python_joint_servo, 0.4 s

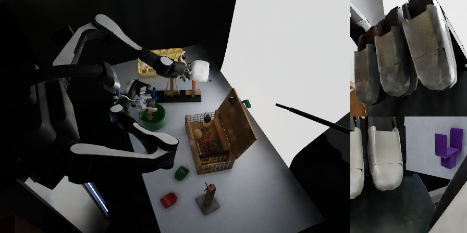R joints -29 -120 54 -109 -52 -42, 312 196 116, 64 -10 -76, -17 -99 -2, 86, tips 29 129 70, 32 16 79, 22 72 5, 35 72 -11, 51 70 -24. L joints 19 -66 65 82 34 14, 540 232 137, 3 9 -100, 93 -36 0, 34, tips 37 -102 73, 37 -42 74, 19 -71 12, 34 -70 -2, 41 -78 -26. Camera 122 -570 1023, 22 56 -80, 93 -37 0
right.servo_j([-0.510, -2.093, 0.939, -1.906, -0.905, -0.726])
right.gripper.move(0.086)
right.move_thumb(0.029, 0.129, 0.070)
right.move_index(0.032, 0.016, 0.079)
right.move_middle(0.022, 0.072, 0.005)
right.move_ring(0.035, 0.072, -0.011)
right.move_little(0.051, 0.070, -0.024)
left.servo_j([0.329, -1.148, 1.134, 1.429, 0.598, 0.244])
left.gripper.move(0.034)
left.move_thumb(0.037, -0.102, 0.073)
left.move_index(0.037, -0.042, 0.074)
left.move_middle(0.019, -0.071, 0.012)
left.move_ring(0.034, -0.070, -0.002)
left.move_little(0.041, -0.078, -0.026)

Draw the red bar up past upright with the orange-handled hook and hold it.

right.servo_j([-0.529, -2.195, 1.036, -1.919, -0.909, -0.724])
right.gripper.move(0.094)
right.move_thumb(0.029, 0.130, 0.069)
right.move_index(0.032, 0.015, 0.079)
left.gripper.move(0.040)
left.move_thumb(0.037, -0.101, 0.072)
